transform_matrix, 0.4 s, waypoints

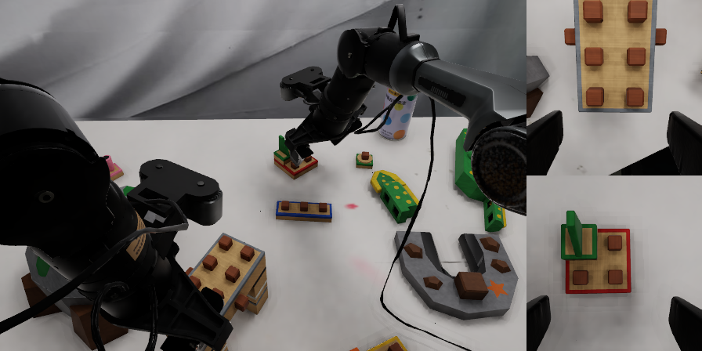R 536 -90 66, 30 19 -93, 58 -81 2, 86. L 184 92 149, 13 -6 -99, -50 -86 -1, 75. Camera 27 -15 471, 73 4 -68, 0 -100 -5
right matrix: 0.756 0.583 0.299 0.536 0.551 -0.812 0.192 -0.090 0.355 0.019 -0.935 0.066; gripper: 0.086
left matrix: 0.855 -0.502 0.130 0.184 -0.498 -0.865 -0.061 0.092 0.143 -0.012 -0.990 0.149; gripper: 0.075

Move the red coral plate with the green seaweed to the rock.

right matrix: 0.749 0.599 0.283 0.537 0.563 -0.800 0.205 -0.080 0.350 0.006 -0.937 0.060; gripper: 0.087
left matrix: 0.855 -0.502 0.129 0.183 -0.498 -0.865 -0.063 0.092 0.143 -0.011 -0.990 0.149
